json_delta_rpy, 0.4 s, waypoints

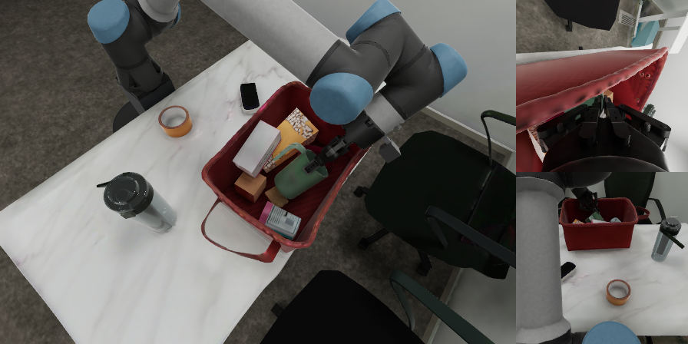R 691 46 133, -30 -64 -71, 5 -75 66, 5. Camera 770 -222 603, -31 33 -89, 74 67 -1

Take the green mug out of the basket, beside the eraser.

{"arm": {"position": {"x": -0.5, "y": -0.6, "z": 97.2}, "rotation": {"roll": 0.1, "pitch": 0.1, "yaw": 0.0}, "grip": 0.00}}
